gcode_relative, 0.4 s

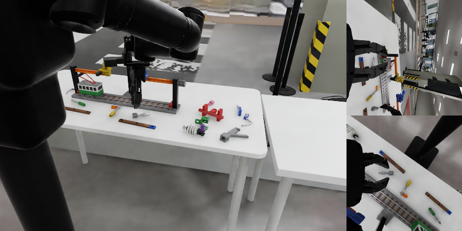R 462 -118 66, -7 12 -99, 84 54 0, 37. L 442 275 204, 93 -24 -26, -25 -97 0, 21. Camera -420 -484 559, 84 19 -50, 22 -98 1

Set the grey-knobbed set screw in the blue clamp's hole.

T1 G91 G1 X1.3 Y-0.8 Z-2.1 A-1.2 B-0.5 C1.7 S36.8
T2 G91 G1 X0.0 Y0.0 Z0.0 A0.0 B0.0 C0.0 S21.5
